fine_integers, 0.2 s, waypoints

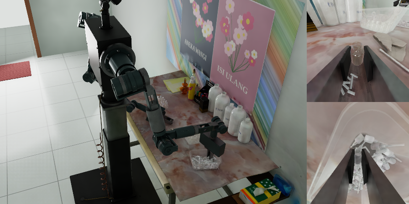R 516 -342 35, 4 8 -100, 29 -96 -6, 11. L 441 58 19, 72 -62 -31, -65 -76 0, 20. Base. Camera -256 -1433 1303, 30 77 -56, 93 -36 0
51576,-34183,3510,-30368,-4412,-754,1098,44127,5811,1871,21207,-7862,15372,1977,0,0,0

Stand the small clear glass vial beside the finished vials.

51110,-34004,8010,-30405,-4517,-749,615,44119,5813,1857,21265,-7818,15376,1601,-1,0,4
